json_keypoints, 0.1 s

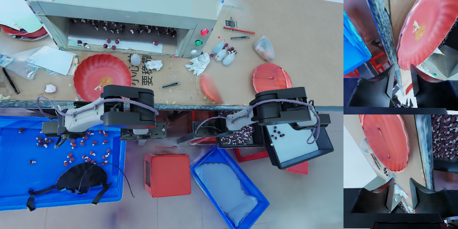R 106 -455 111, 61 -30 -73, -66 32 -68, 37. L 106 348 63, 68 -7 -73, 73 -7 68, 36. Camera -116 205 827, 23 -20 -95, -6 -98 19
{"right": {"points": [33.0, -418.9, 199.3, 124.8, -464.2, 130.7, 87.5, -446.0, 92.1]}, "left": {"points": [25.1, 355.7, 151.0, 127.0, 345.8, 82.4, 85.9, 349.7, 43.9]}}

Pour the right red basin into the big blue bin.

{"right": {"points": [33.0, -418.9, 199.4, 124.9, -464.2, 130.8, 87.4, -446.1, 92.1]}, "left": {"points": [5.1, 355.8, 189.7, 106.5, 345.3, 120.3, 65.0, 350.1, 82.1]}}
